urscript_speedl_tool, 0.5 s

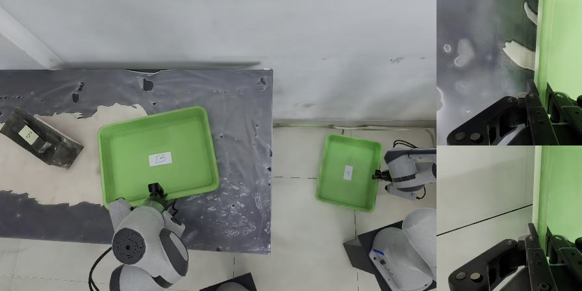R 590 1641 253, -35 93 8, -90 -36 24, 10. L -275 947 94, -7 93 37, -17 -37 91, 10. Camera 999, -11 96 26, 99 12 0

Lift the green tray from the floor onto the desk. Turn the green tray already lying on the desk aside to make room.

speedl(in_tool([0.000, 0.000, 0.000, 0.01, -0.01, -0.01]), a=5) # right
rq_move(254) # right
speedl(in_tool([0.000, 0.000, 0.000, 0.00, 0.00, 0.00]), a=5) # left
rq_move(255) # left
